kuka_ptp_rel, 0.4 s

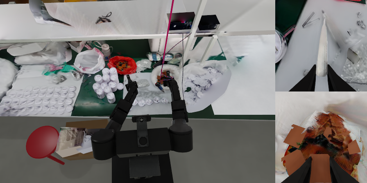R joints -36 15 7 -48 -16 13 40, 637 -289 36, 69 11 -72, 14 -99 -2, 31. L joints 42 9 -32 44 28 43 -48, 608 40 25, 50 5 -86, 26 -96 10, 19. Camera -182 32 1351, 48 -3 -88, -8 -100 -1

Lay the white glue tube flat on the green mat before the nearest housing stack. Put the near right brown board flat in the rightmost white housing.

R: PTP_REL {A1 3.73, A2 0.87, A3 -3.07, A4 -7.21, A5 -3.83, A6 1.14, A7 3.17}
R: GRIP(20.5)
L: PTP_REL {A1 -3.21, A2 -5.90, A3 -4.88, A4 14.85, A5 -2.59, A6 5.90, A7 -9.70}
L: GRIP(0.0)
